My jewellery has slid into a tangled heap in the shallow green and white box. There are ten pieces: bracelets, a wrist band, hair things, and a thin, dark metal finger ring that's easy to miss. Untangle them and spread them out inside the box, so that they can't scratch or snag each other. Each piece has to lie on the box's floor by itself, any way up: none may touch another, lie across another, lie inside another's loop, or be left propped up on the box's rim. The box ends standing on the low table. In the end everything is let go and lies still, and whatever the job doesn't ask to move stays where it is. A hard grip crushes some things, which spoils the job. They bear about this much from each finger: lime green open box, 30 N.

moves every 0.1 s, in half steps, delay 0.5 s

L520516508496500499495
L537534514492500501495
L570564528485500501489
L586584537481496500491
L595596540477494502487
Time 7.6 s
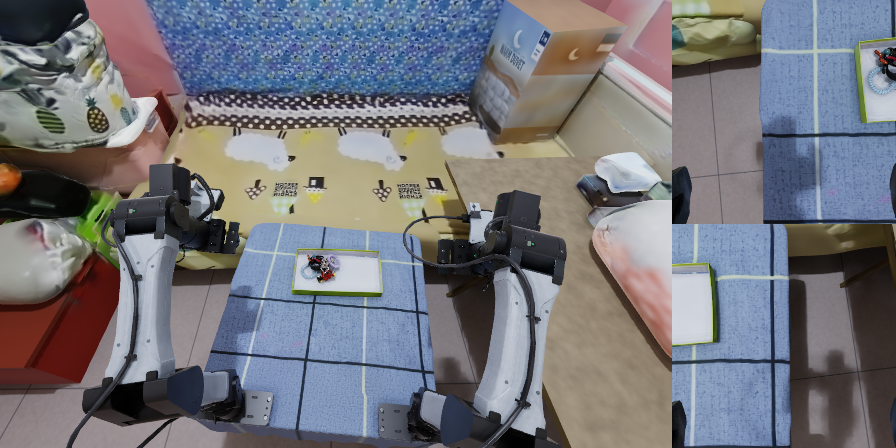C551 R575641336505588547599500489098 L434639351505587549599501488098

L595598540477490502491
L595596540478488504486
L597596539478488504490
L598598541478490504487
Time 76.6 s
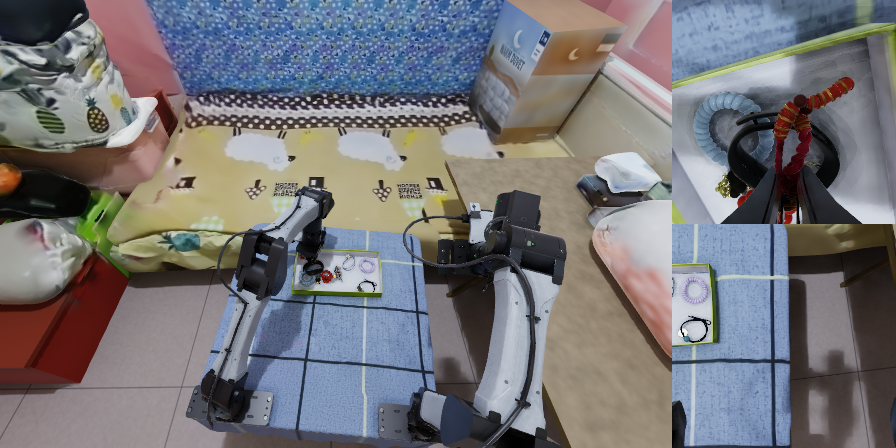C551 R575642336505588547599500489098 L485706377495599487532514594010

L501492502
L501494502
L500496500
hold
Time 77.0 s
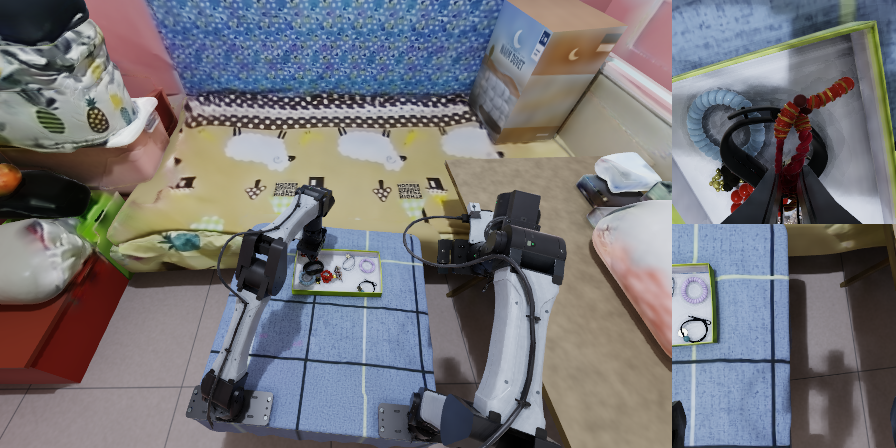C551 R575642336505588547599500489098 L486705378496599490532511594010

hold
hold
hold
hold
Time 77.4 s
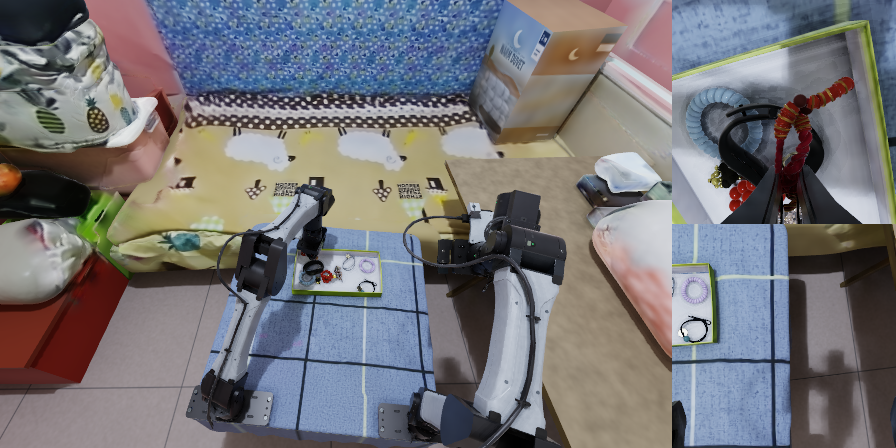C551 R575642336505588547599500489098 L486704379496599491532510594010

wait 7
L519502487500528500500
L538502476502556499500
L552502466504580499500
L567498461503596497500
L568500458503602497500
L563502462503602497500
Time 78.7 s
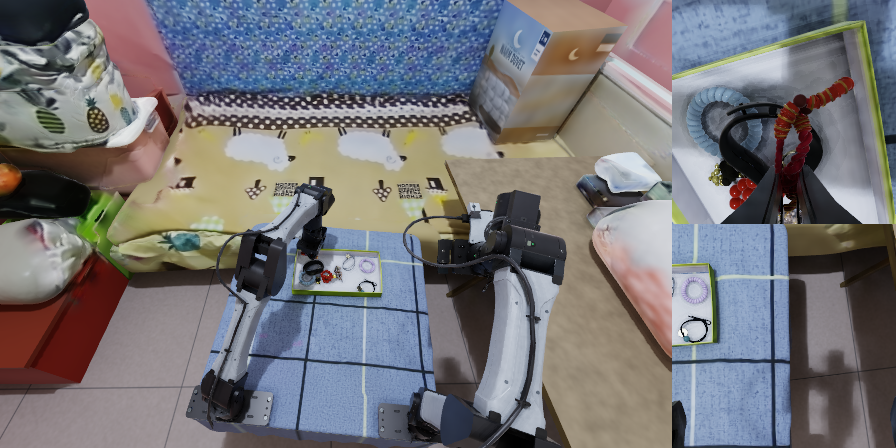C551 R575642336505588547599500489098 L486704379496600491533510594010

L559506464501602497500
L559508464499602498500
L562510465499604498500
L562512465501604497500
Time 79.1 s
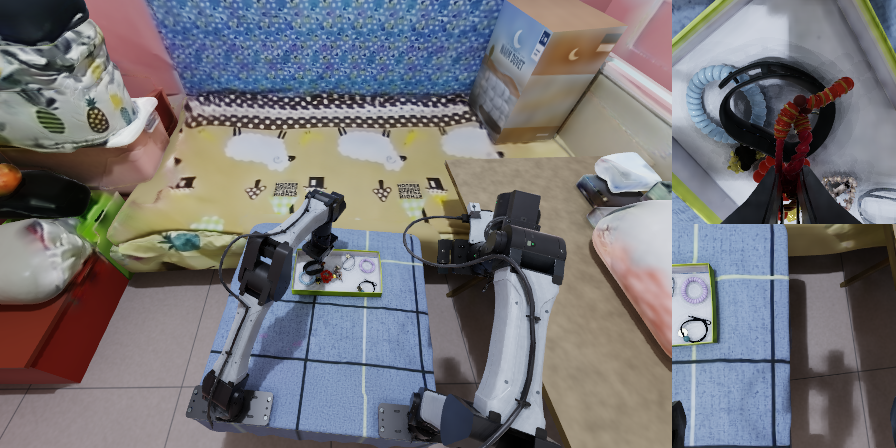C551 R575642336505588547599500489098 L493704374494600493564509576010

L562516465501606497500
L559518464500606500500
L549528472500586500500
L537542478500566500500
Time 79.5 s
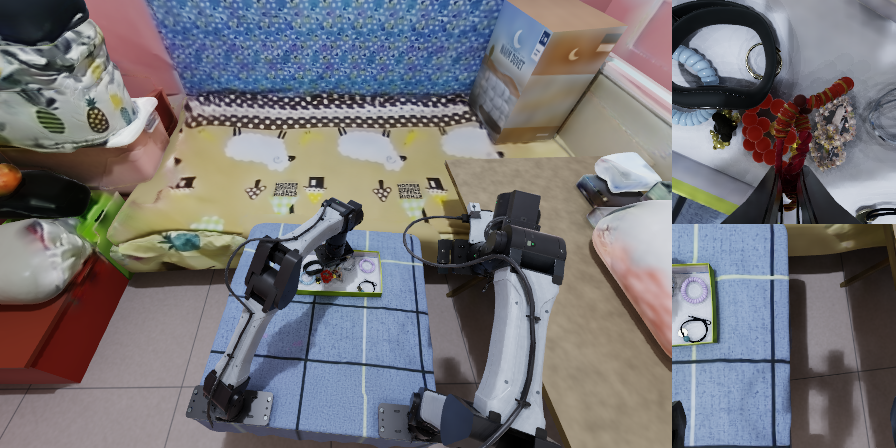C551 R575642336505588547599500489098 L502704369494600497593506536010

L518554485497540503500
L507560489495522504500
L504550492497512503500
L500544489495508504500
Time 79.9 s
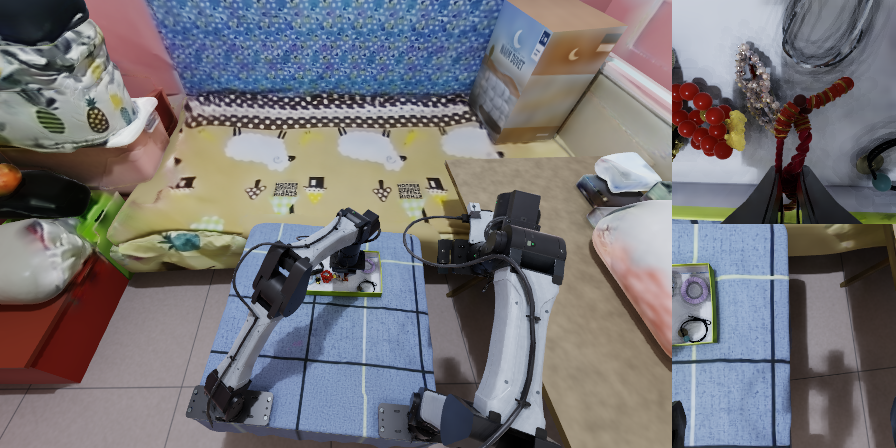C551 R575642336505588547599500489098 L512706365496600500599504487010

L500536487494506506500
L503530490495504504500
L503530490495504504500
L503530490495504504500
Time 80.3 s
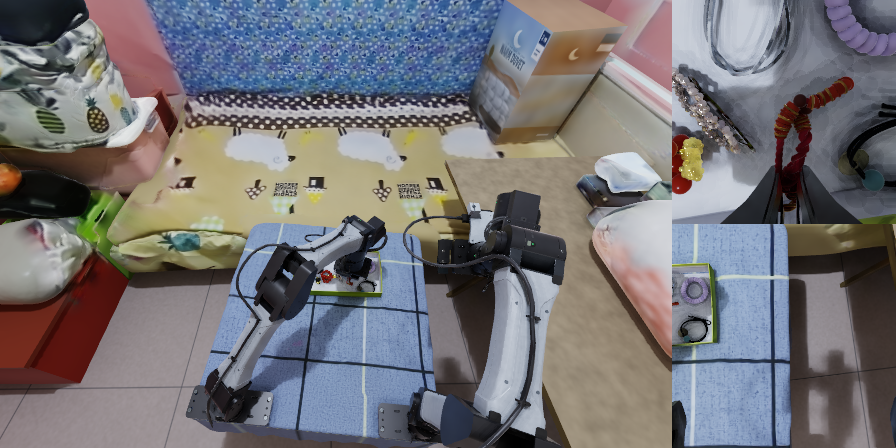C551 R575642336505588547599500489098 L516710365498600502595503468010

L503530490495504504500
L501528491495504504500
L499524492495502504500
L499512496
hold
